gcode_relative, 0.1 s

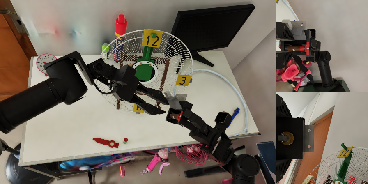R 377 -266 301, 51 73 44, 44 21 -87, 84. L 387 -213 321, -36 -86 -37, -83 48 -30, 23. Camera 158 -11 893, 44 -20 -87, -15 -98 14

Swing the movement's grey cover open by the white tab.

T1 G91 G1 X0.0 Y0.0 Z0.0 A0.0 B0.0 C0.0 S43.5
T2 G91 G1 X0.5 Y-0.3 Z0.3 A0.0 B0.0 C0.0 S23.2
